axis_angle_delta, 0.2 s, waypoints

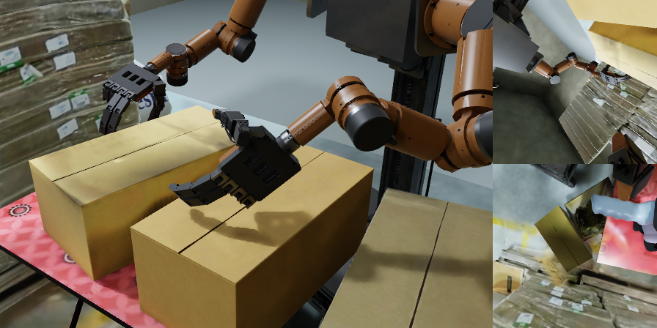R 691 -435 139, -7 -3 -100, -97 23 6, 129, tips -94 -53 163, -165 -191 134, -140 -213 131, -37 -90 42, -19 -109 35. L 785 250 389, -17 -97 18, 15 -21 -97, 151, tips -96 45 167, -185 208 112, -160 231 109, -37 91 42, -18 109 35. Base. Camera 1352 1212 946, -49 -73 -49, -83 56 0

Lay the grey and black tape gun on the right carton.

right position: 0.0 0.0 0.0; gripper: 12.8; thumb: 0.0 0.0 0.0; index: 0.0 0.0 0.0; middle: 0.0 0.0 0.0; ring: 0.0 0.0 0.0; little: 0.0 0.0 0.0
left position: 0.0 0.0 0.0; rotation: 0.94 -0.32 -0.10 0.1; index: 0.0 0.0 0.0; middle: 0.0 0.0 -0.1; ring: 0.0 0.0 0.0; little: 0.0 0.0 0.0
base: 0.4 0.9 1.1
